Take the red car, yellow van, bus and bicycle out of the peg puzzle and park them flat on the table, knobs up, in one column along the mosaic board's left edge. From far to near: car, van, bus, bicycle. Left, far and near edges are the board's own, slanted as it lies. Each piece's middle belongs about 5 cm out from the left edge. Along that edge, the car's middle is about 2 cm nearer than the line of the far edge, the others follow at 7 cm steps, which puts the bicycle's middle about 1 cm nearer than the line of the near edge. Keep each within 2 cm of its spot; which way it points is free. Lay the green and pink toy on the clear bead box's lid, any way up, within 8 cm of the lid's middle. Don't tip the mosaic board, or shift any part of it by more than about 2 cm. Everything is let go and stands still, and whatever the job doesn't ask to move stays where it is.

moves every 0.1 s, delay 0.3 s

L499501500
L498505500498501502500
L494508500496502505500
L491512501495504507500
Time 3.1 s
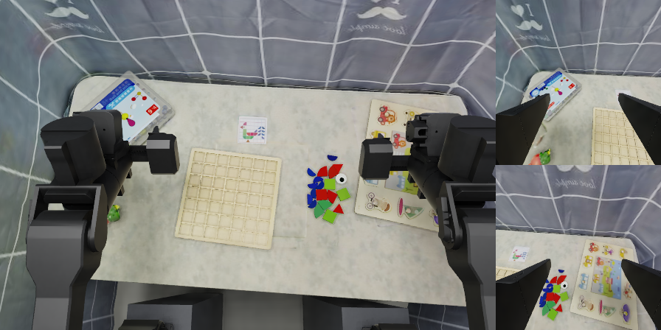C573 R563648309501568574600498500087 L447643311500562578600501499087

L488516500493505508500
L485520500491506509500
L483523498490508511500
L481524498489509511500
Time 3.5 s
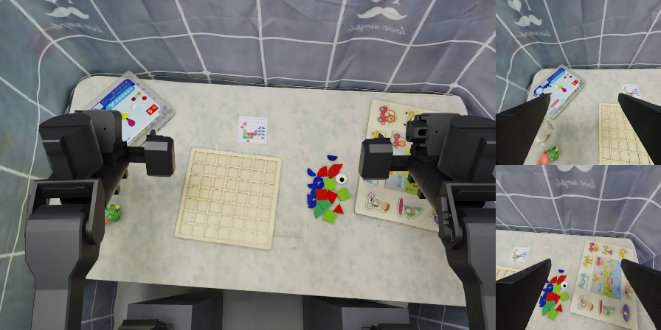C573 R563648309501568574600498500086 L444646311498566575600507496087

L480527496488511511500
L478528494487512511500
L478530491486513510500
L477530490486514509500
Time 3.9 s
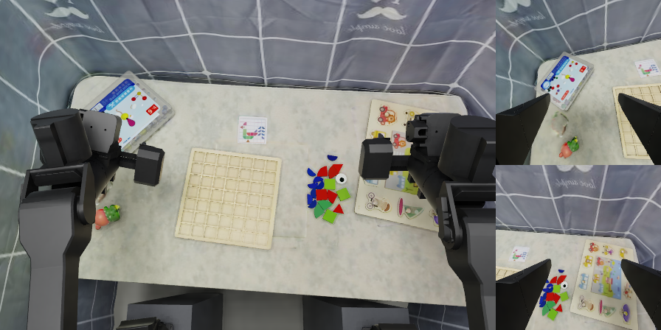C573 R563648309501568574600498500086 L437655311496575566597519484087

L477530488486514507500
L478529486486515506500
L479528484486516504500
L480528483486517503500
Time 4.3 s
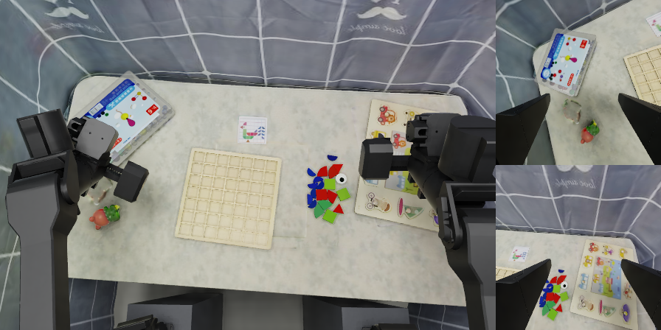C573 R563648309501568574600498500086 L427668307496586550588527460087

L481526482488517501500
L483524481489517500500
L486523481490516498500
L488521482492515497500
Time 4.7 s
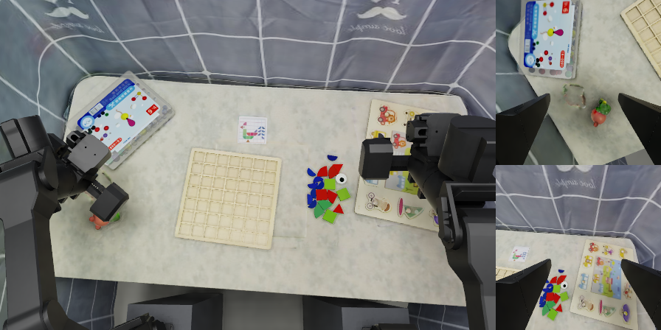C573 R563648309501568574600498500086 L418679301501594533575522437087

L489518482494514496500
L491516483494514496500
L492514485495512496500
L494512486497510496500
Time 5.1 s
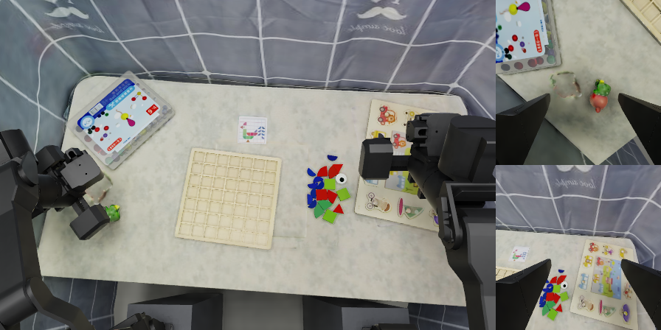C573 R563648309501568574600498500086 L412688294510597521560511420087

L495510489498509496500
L497508491498507497500
L498505494499505498500
L499502496499503499500
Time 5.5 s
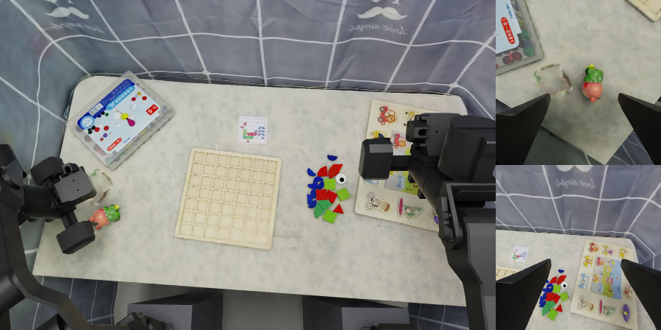C573 R563648309501568574600498500086 L409694287518598513547503412087

L500501498
hold
hold
hold
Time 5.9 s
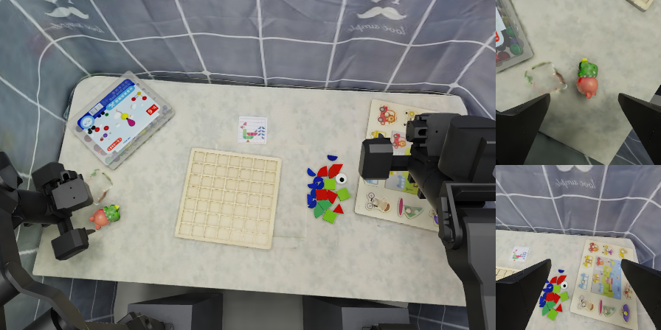C573 R563648309501568574600498500086 L408695285522597510541500409087

hold
L500504499500500500480
L502508498500500500480
L503512498500500499492
L503512498500500499509
L503512499
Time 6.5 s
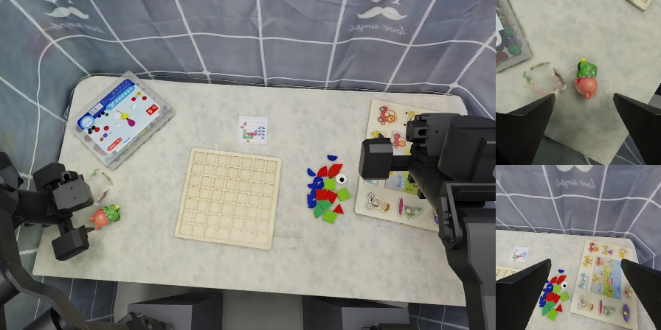C573 R563648309501568574600498500086 L408696285522597510541500409066

L503512499
L503513499
L502513499
L503513500
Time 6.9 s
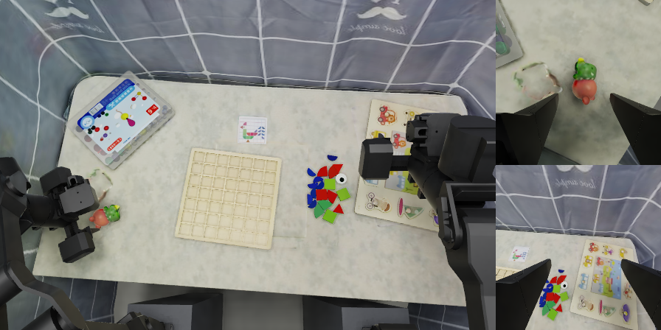C573 R563648309501568574600498500086 L409701284522597510541500409066

L503512501
L503511501
L503511501
L502508501
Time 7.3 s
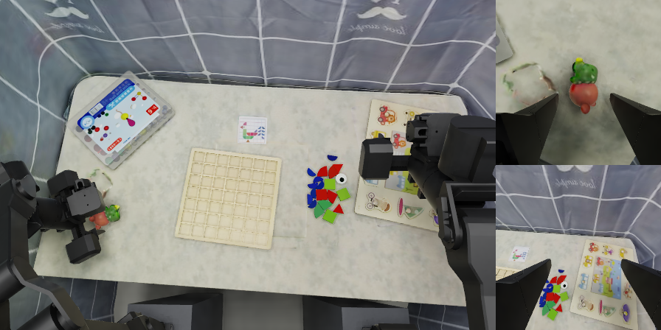C573 R563648309501568574600498500086 L410706284522597510541500409066

L502506500500499500500
L501503500500499500460
L501501500500499500460
L500500500501500500473
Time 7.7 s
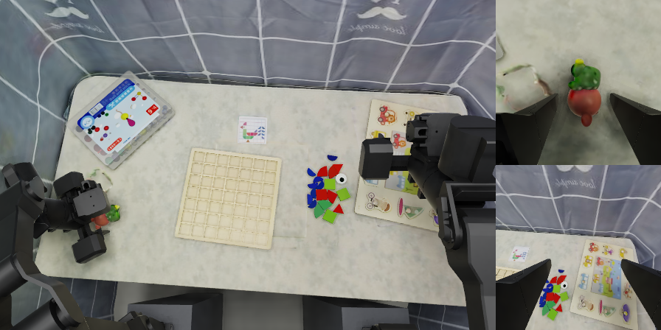C573 R563648309501568574600498500086 L411710284522597510541500409066

L500500499500500500490
L500500500500500500491
L500500500500500500491
L500500501500500500491
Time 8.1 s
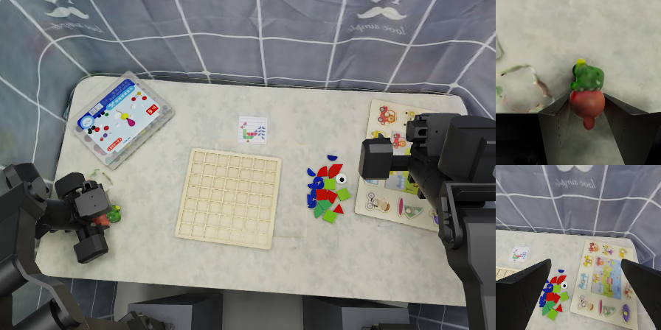C573 R563648309501568574600498500086 L412711284522597510542500409035

L499495499
L498491499
L497481500
L497474499
L499467501
L502465503
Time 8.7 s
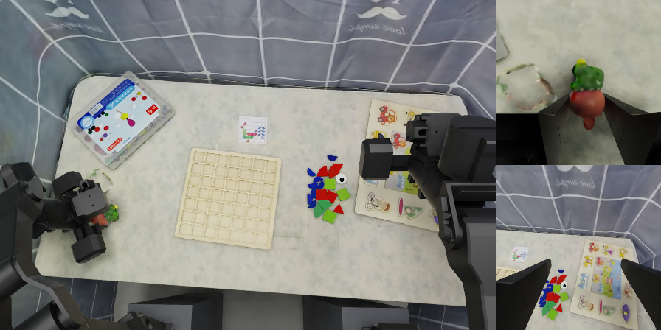C573 R563648309501568574600498500086 L411709284522597511542501409035

L504473504
L504483505
L503493503
L501498501
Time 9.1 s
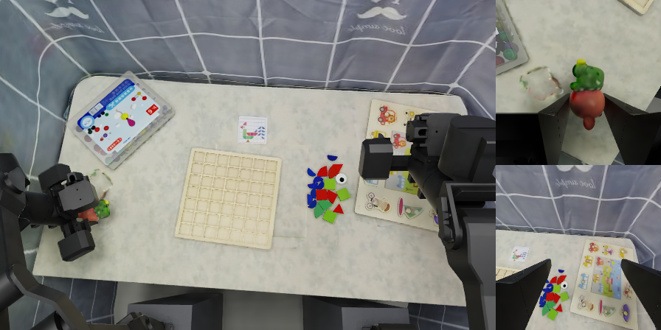C573 R563648309501568574600498500086 L411695285522597510541500409035

hold
hold
L500500501
L499499505500498500490
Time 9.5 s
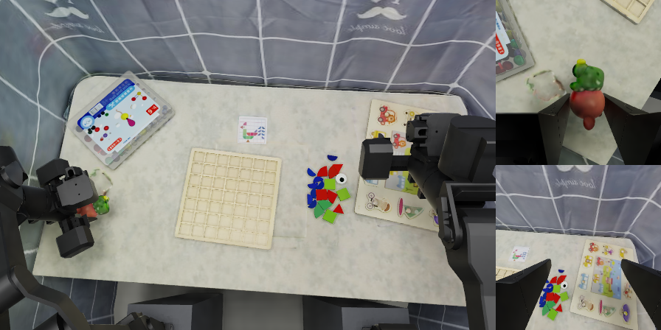C573 R563648309501568574600498500086 L412692286522597510541500409035

L497498511500494501490
L496498516499491501490
L495498521498489501490
L495498525498487501490
L495498530499485502490
L496498533499484502490
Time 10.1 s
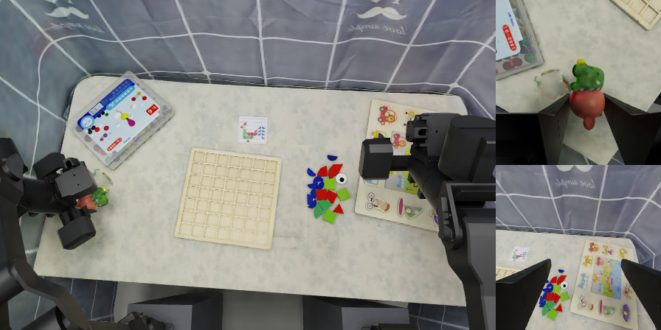C573 R563648309501568574600498500086 L411692291520597511549500413035

L498498536499482501490
L500498537500481501490
L502499539501481501490
L503500539501480501490
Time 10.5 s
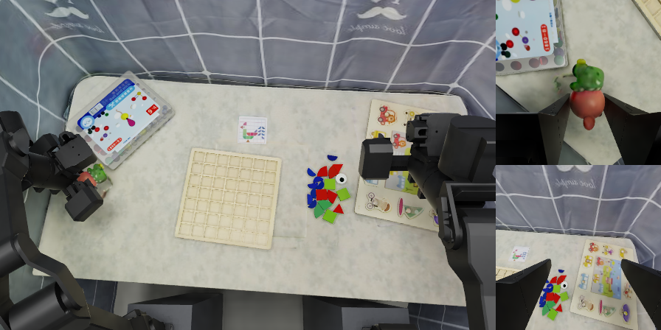C573 R563648309501568574600498500086 L409691303515598513567499425035

L505500539501480500490
L507501538501481499490
L508502537502482499490
L509502534503482499490
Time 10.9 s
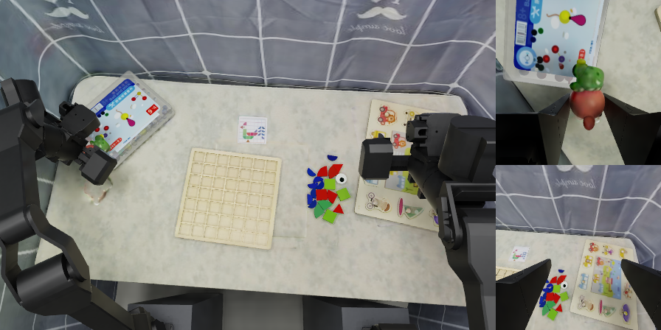C573 R563648309501568574600498500086 L410691318510598517584501446035

L510502531503483499490
L509502528502485499490
L509502523502488499490
L508502518502490499490
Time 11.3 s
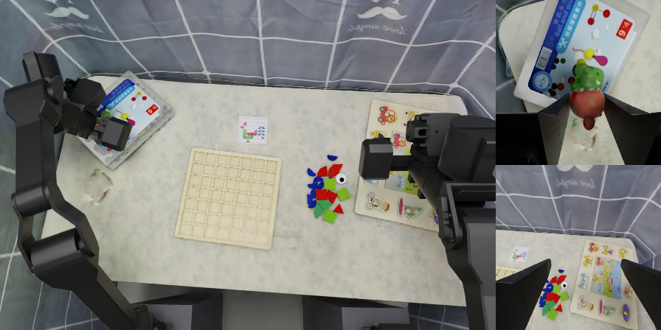C573 R563648309501568574600498500086 L413692331507598520594501466035

L507502514501493499490
L504502508500496499490
L502501503
hold
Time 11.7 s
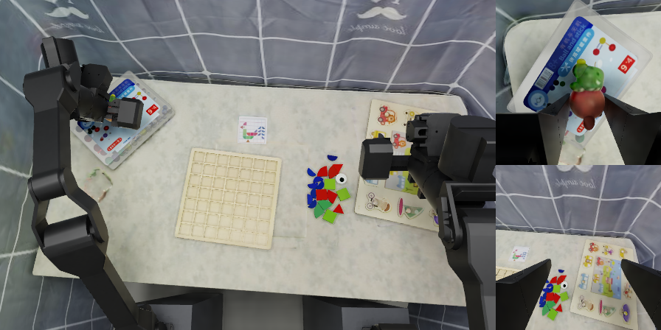C573 R563648309501568574600498500086 L417693341504597524599500483035

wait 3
L499504501
L500508501
L500510500
L500511500
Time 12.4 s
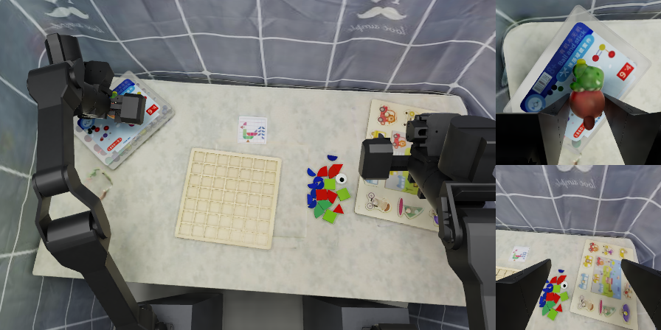C573 R563648309501568574600498500086 L418694343504597525599499487035

L500508500
L500506500
L500504499500499500527
L500501500501499500527
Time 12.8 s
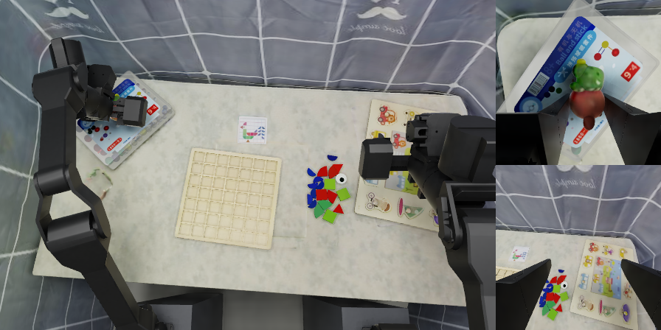C573 R563648309501568574600498500086 L418697343504597524599499487035

L500500500500500500519
hold
hold
hold
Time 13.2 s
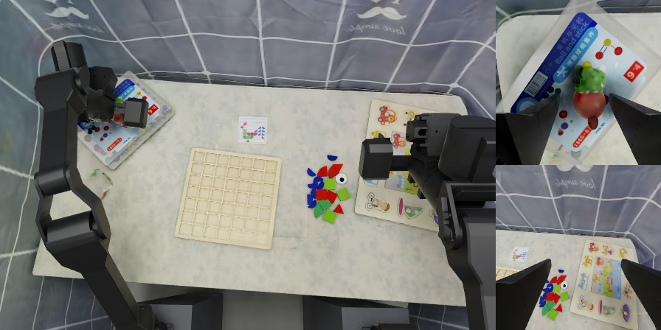C573 R563648309501568574600498500086 L418699343503597525599500487062

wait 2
L500495500
L500489499
L500477499
L500469500
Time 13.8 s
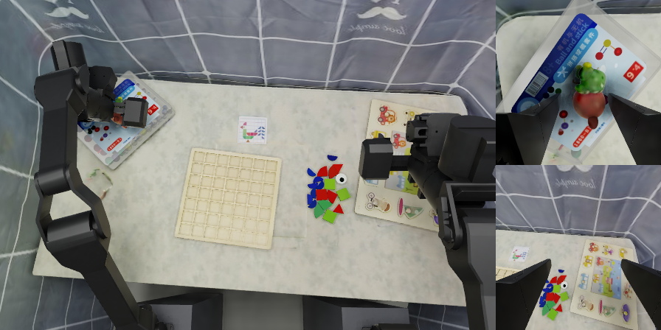C573 R563648309501568574600498500086 L418699343504597525599500487060

L500471500
L500478499
L500489500
L500497500
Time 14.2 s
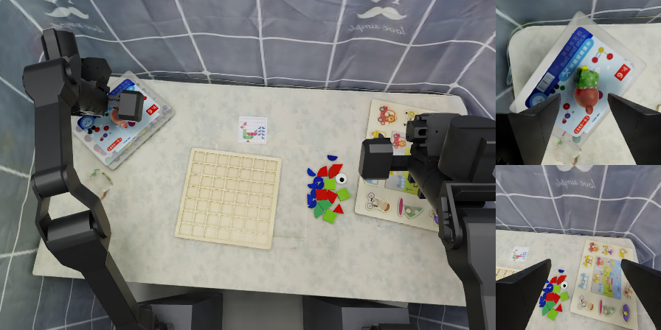C573 R563648309501568574600498500086 L418689343503597525599500487060

hold
hold
hold
hold
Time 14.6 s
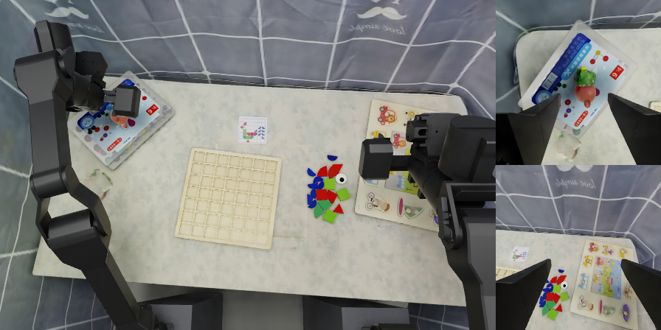C573 R563648309501568574600498500086 L418686343504597525599500487060

L496498498501498500500
L488493490501494500500
L476488478501489500500
L466483465501484500500
L460481455502480500500
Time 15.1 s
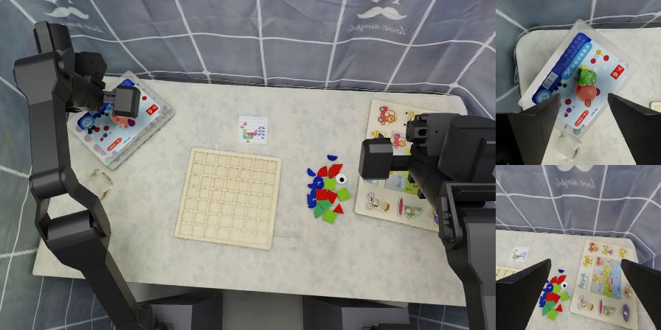C573 R563648309501568574600498500086 L417685342503597525599500489060

L459481445502477501500
L462483437502475501500
L467487431502474500500
L473491428503473500500
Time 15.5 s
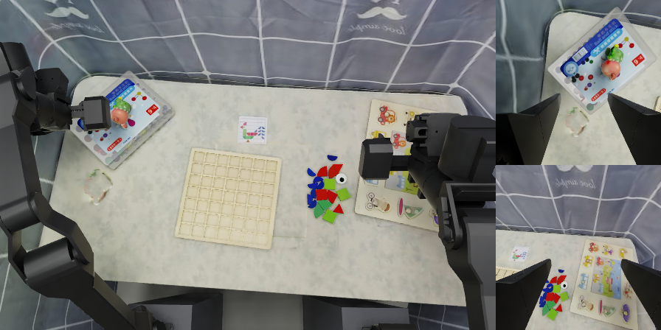C573 R563648309501568574600498500086 L403678327497596527599500512060

L480495429503473501500
L488499434502475501500
L494503442502478501500
L497505451502482500500
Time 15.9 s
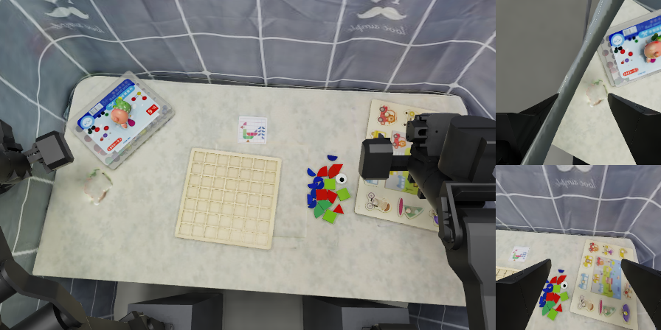C573 R563648309501568574600498500086 L390672300485595527588500547060

L500505464502487500500
L501504479501492500500
L501501492500497501500
hold
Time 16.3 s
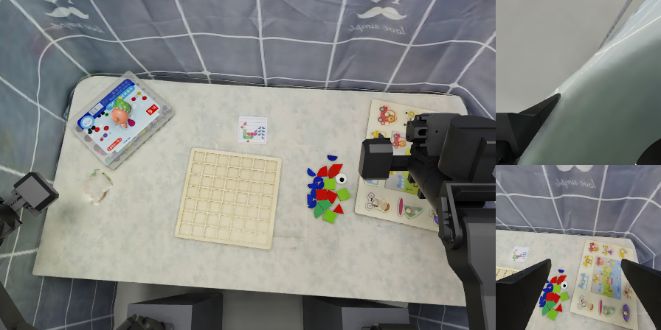C573 R563648309501568574600498500086 L387673279477594525572500569060

hold
hold
hold
R501503504
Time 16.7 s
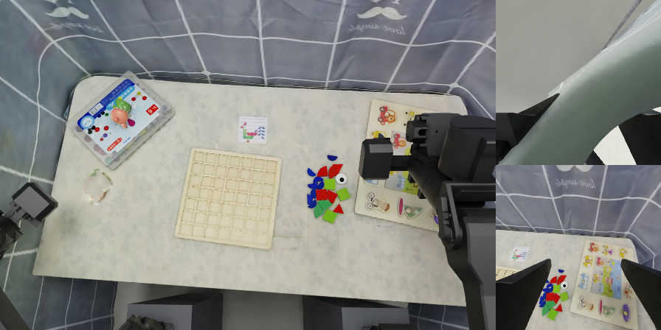C573 R563648309501568574600498500086 L387673274475594524568500574060

R504511515498501500500
R507523530496502500500
R511534542495503501500
R515545548495504501500
R518556550494504501500
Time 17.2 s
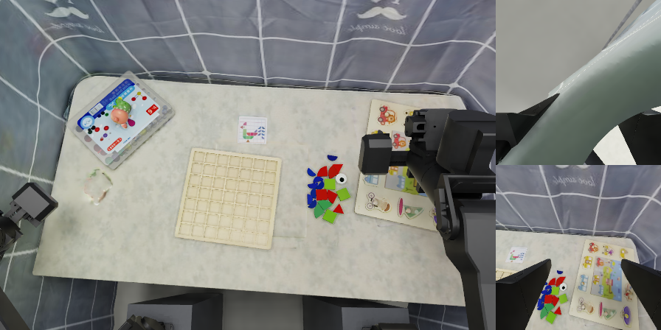C573 R564652313502569572600498499086 L388673274475594524568500574060

R520563548493505501500
R520567542493505501500
R520566534494504501500
R518561526495504501500
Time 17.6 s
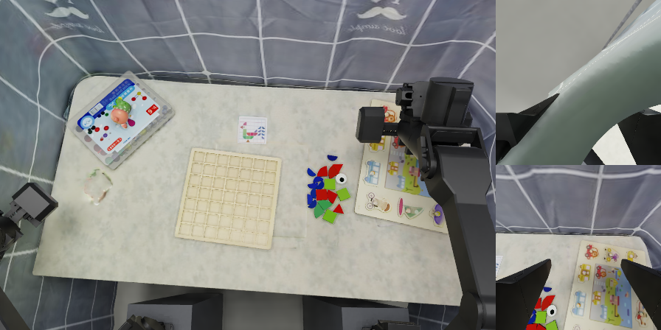C573 R570672331505575566600499494086 L388673274475594524568500574060

R513548517496503501500
R507529510
R503511504
R501501501
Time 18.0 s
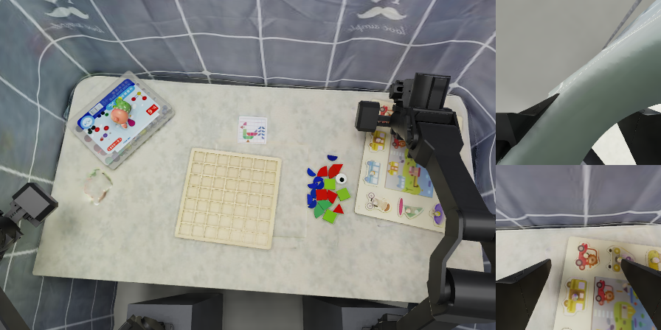C573 R577698343507581558599500488086 L388673274475594524568500574060

hold
hold
hold
hold
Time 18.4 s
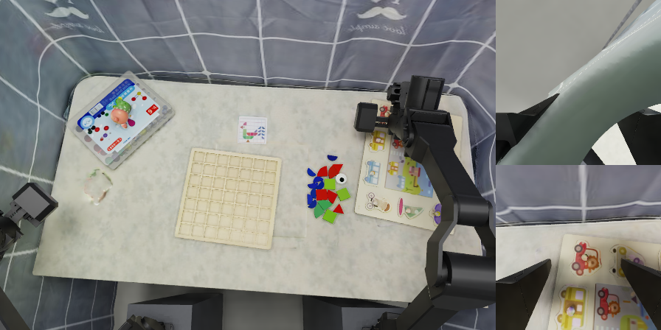C573 R578703345508581558599500487086 L388673274475594524568500574060

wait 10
R500503503500500500460
R501506506500500500460
R501508507500500500460
R500509507500500500480
R500510505
R500509504
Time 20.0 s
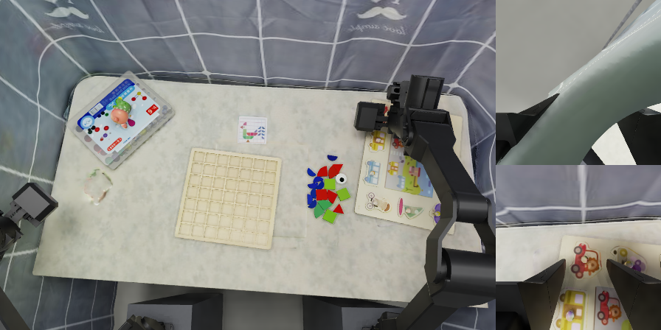C573 R578705346508581558599500487039 L388673274475594524568500574060

R500507502
R500506500
R500504500500500500471
R500501500500500500471
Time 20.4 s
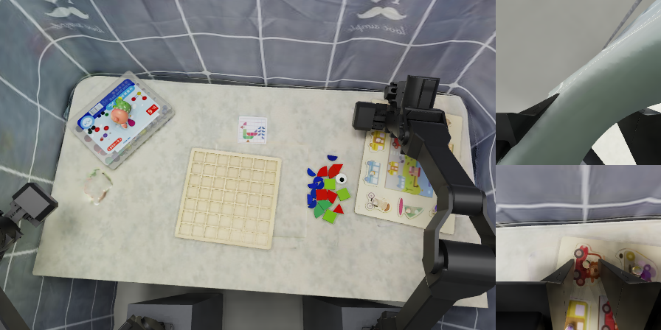C573 R578708348508581558599500487029 L388673274475594524568500574060

R500500500500500500485
R500500500500500500493
R500501500500500500493
R500500500500500500493
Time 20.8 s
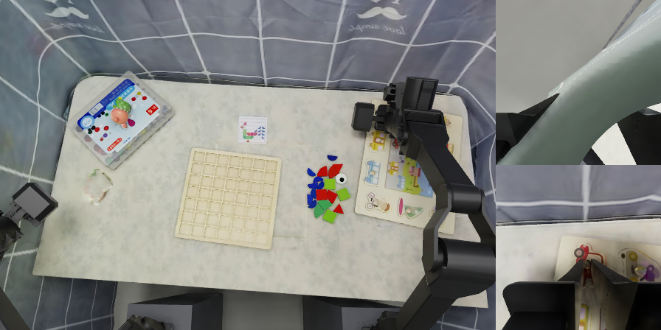C573 R578709348508581558599500487007 L388673274475594524568500574060

R500496500
R500491500
R500483500
R500475500
R500478500
R500484500
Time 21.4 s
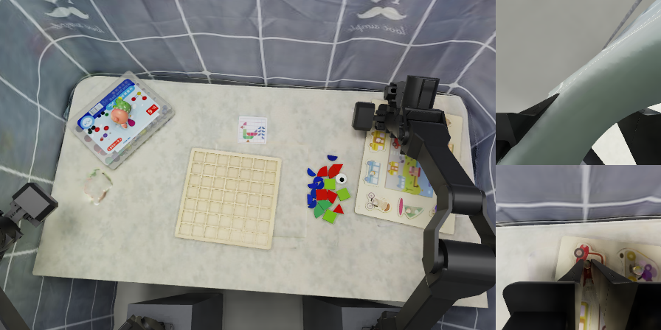C573 R578707348507581558599500487007 L388673274475594524568500574060

R500492500
R500497500
hold
hold
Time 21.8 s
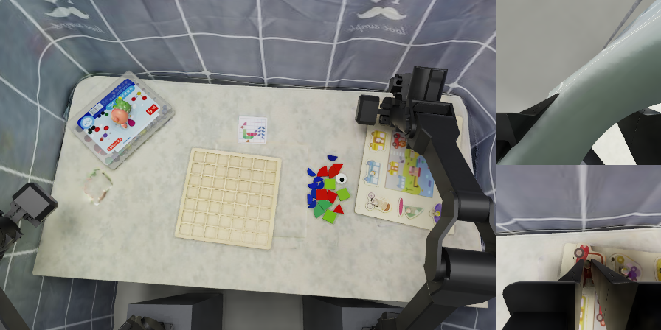C573 R578700348508581558599500487007 L388673274475594524568500574060

R494499503500499500493
R476499510500495500493
R451499517500489500493
R424500520500484500493
R403500519500480500493
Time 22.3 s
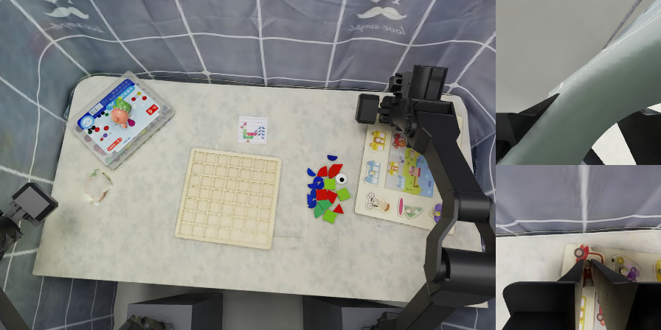C573 R577699349507581558599500489007 L388673274475594524568500574060

R385500514500477500493
R372501503500474500493
R364502489500473500493
R362503473500473500493
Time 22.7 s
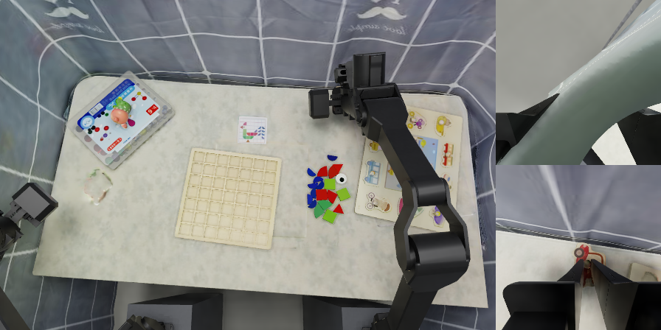C573 R550699355495581558600500508007 L388673274475594524568500574060

R367503460500474500493
R379504451500476500493
R395504446500478500493
R415504448500482500493
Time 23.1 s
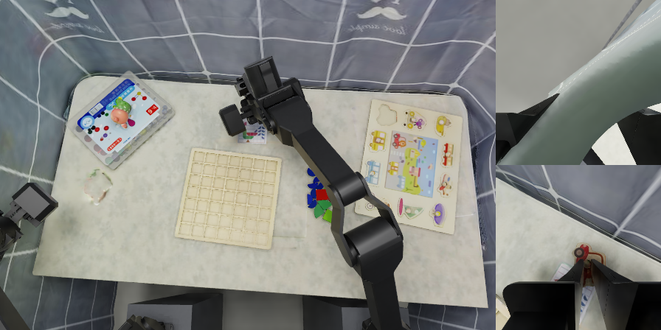C573 R490701349472581551588500548007 L388673274475594524568500574060

R438503456500486500493
R465502472501492500493
R488500490
hold
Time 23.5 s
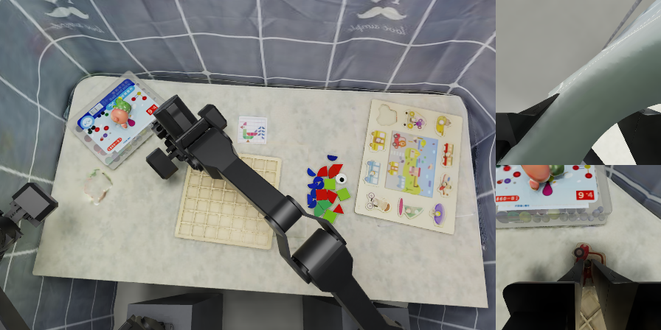C573 R451703328459581541570500571007 L388673274475594524568500574060

R501500502
hold
hold
hold
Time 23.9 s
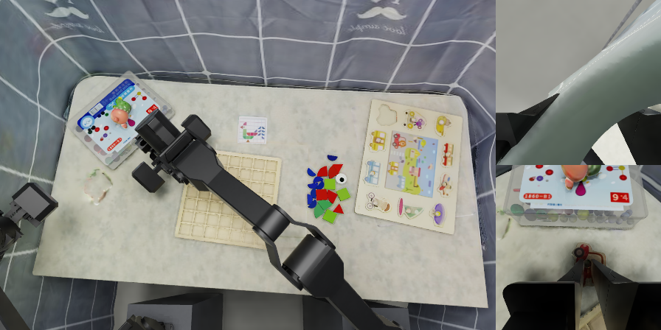C573 R445704324457581539567500574007 L388673274475594524568500574060

hold
R500505500
R499508500
R500513500
R500513500
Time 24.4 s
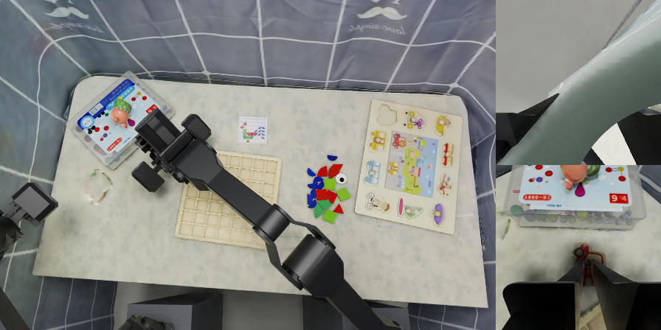C573 R445704324457581539567500574007 L388673274475594524568500574060

R500508500
R500505500
R500505500
R500503500499500501527
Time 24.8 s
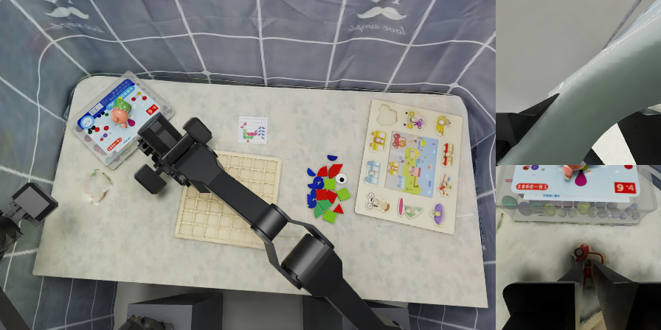C573 R445708324457581539567500574007 L388673274475594524568500574060

R500501500499500501527
R500501500500500500523
hold
hold
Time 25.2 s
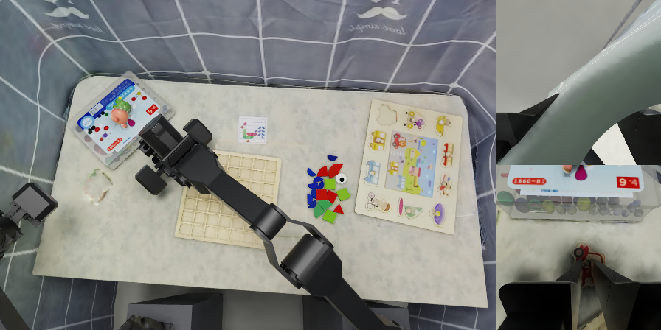C573 R445709323457581539567500574021 L388673274475594524568500574060

hold
hold
hold
R500495500
